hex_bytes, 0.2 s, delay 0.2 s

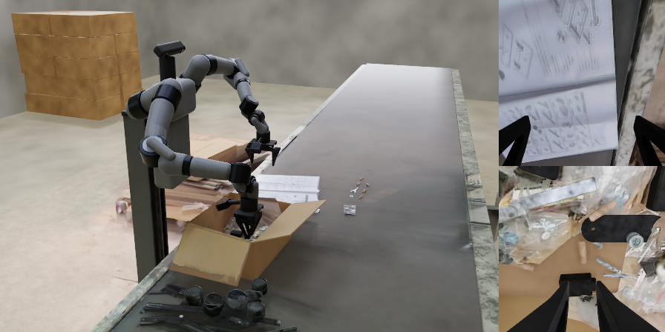R -2 762 1441, 0 100 -1, 38 1 92, 23. L 56 691 1944, 0 100 2, -95 -1 33, 89. Camera 839, 0 34 94, 100 0 0

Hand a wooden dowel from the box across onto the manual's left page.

7D87DA86180C7EA812BCB800800800800800800031
